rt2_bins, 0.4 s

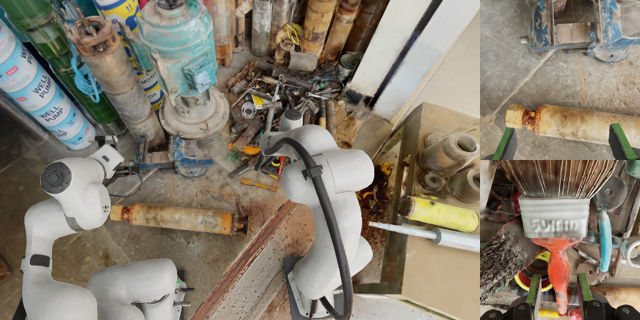R 539 -268 67, 0 0 -100, -33 -94 0, 35. L 351 365 403, 48 0 -87, 0 -100 -1, 86. Camera -85 -25 1213, 48 -2 -88, -8 -100 -2

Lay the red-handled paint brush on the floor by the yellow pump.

0 127 128 119 128 128 128 153 128 128 128 128 128 128 0
